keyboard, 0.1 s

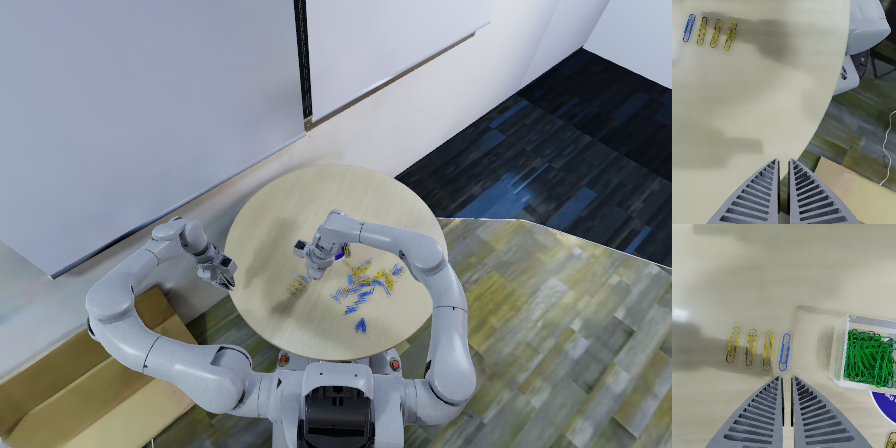R -85 1276 627, -19 98 10, 45 0 89, 9. L -373 1242 577, 17 98 -6, -38 1 -92, 9. Camera 1317, 0 83 56, 100 0 0

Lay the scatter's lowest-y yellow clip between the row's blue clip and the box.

R> d17 f2 k1 q3 l1 z8
